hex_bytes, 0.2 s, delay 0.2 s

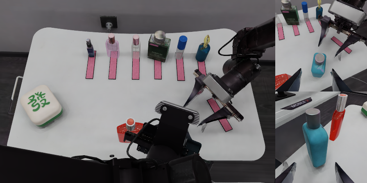R 154 610 248, -76 35 -55, -59 -1 81, 59. L 84 518 173, 34 57 75, 92 -6 -38, 45. Camera 691, 1 89 45, 100 -1 0

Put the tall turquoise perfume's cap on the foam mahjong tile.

8008008008008008005087E78098407FE8078097C4
